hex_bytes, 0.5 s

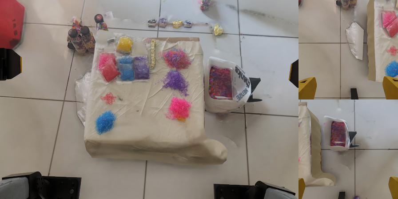R 357 424 194, 3 89 45, 100 0 -6, 93. L -340 439 227, 4 91 41, 100 -1 -6, 72. Camera 716, -1 95 31, 100 1 0

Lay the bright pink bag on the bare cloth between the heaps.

8008008008008008000008929CBA618227857723C3
